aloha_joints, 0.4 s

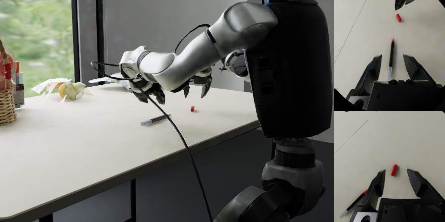R joints -53 4 -31 11 55 71 -82, 361 -166 51, 41 -25 -88, -59 -80 -5, 49. L joints -56 33 -29 22 -11 30 -61, 354 30 62, 18 -72 -67, -97 -24 0, 49. Camera -469 947 310, 63 -74 -22, -76 -65 0
[-0.976, 0.568, -0.505, 0.377, -0.196, 0.526, -1.061, 0.60, -0.925, 0.065, -0.541, 0.186, 0.952, 1.236, -1.435, 0.60]

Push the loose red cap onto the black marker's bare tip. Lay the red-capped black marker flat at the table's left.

[-1.069, 0.486, -0.573, 0.575, -0.146, 0.424, -1.100, 0.56, -1.063, 0.132, -0.679, 0.387, 0.752, 1.009, -1.450, 0.53]
